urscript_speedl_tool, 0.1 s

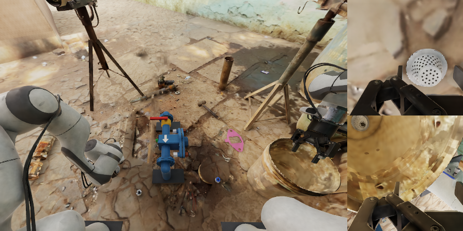R 547 546 229, -33 77 -55, 10 -55 -83, 81. L -398 907 292, 0 100 -1, 48 -1 -88, 76. Camera 919, 0 76 64, 100 1 0

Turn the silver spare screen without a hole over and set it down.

speedl(in_tool([0.000, 0.000, 0.000, 0.00, 0.00, 0.00]), a=5) # right
rq_move(19) # right
speedl(in_tool([0.000, 0.000, 0.000, 0.00, 0.00, 0.00]), a=5) # left
rq_move(34) # left
